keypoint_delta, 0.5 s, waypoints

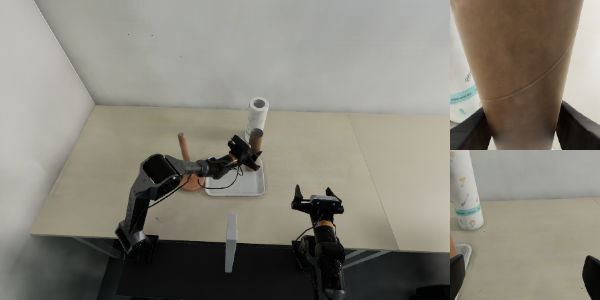R 308 755 349, 8 25 97, 100 3 -9, 100. L 122 807 558, 70 35 62, 66 1 -75, 50. Camera 952, 0 82 57, 100 0 0

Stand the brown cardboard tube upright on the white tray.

L499501497495499508501501498
